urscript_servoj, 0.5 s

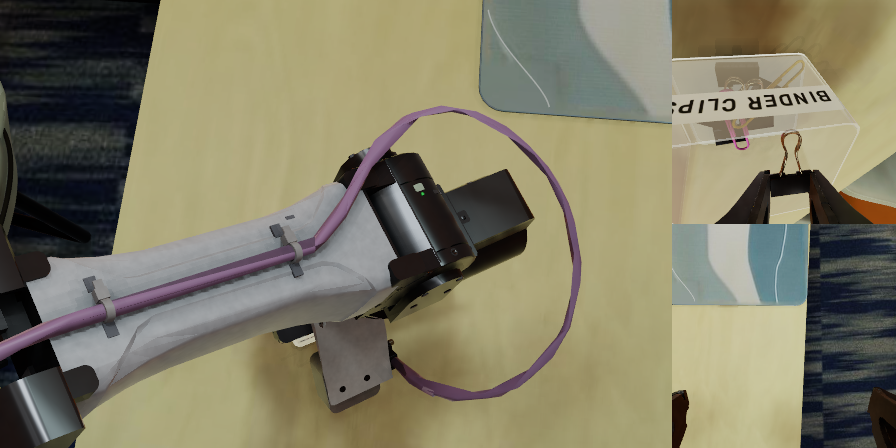R joints -14 75 91 -78 -6 -12, 279 -358 305, 48 -1 -88, 0 -100 1, 90. L joints -60 122 92 -72 -18 90, 222 30 56, 17 34 -93, -48 85 22, 20. Camera 60 -12 789, 27 2 -96, 6 -100 0
servoj([-0.2374, 1.3086, 1.5963, -1.3669, -0.1082, -0.2100]) # right
rq_move(0) # right
servoj([-1.0485, 2.1352, 1.6041, -1.2562, -0.3200, 1.5777]) # left
rq_move(199) # left

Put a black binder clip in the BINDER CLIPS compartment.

servoj([-1.0517, 2.1259, 1.5056, -1.1209, -0.3489, 1.5989]) # left
rq_move(204) # left
